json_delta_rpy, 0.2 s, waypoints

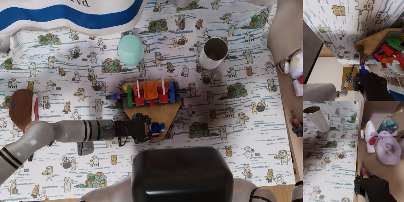R 182 -488 19, 39 5 -92, 12 -99 0, 25. L 194 16 142, 3 -87 -50, 100 3 1, 20. Camera 109 28 964, 20 -1 -98, -7 -100 0

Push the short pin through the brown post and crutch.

{"right": {"position": {"x": 2.5, "y": 0.9, "z": -2.1}, "rotation": {"roll": -0.1, "pitch": -0.3, "yaw": 0.0}, "grip": 0.32}, "left": {"position": {"x": 0.2, "y": 0.2, "z": 0.0}, "grip": 0.00}}
